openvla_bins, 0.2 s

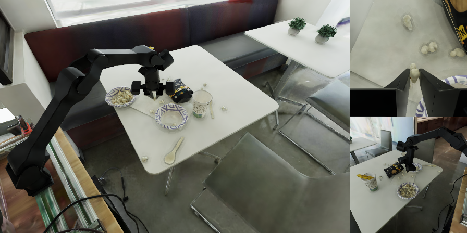R -97 -90 814, -2 49 87, 100 1 2, 11. Camera 622, 3 -66 -75

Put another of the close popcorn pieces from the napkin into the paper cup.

128 129 129 127 127 127 31
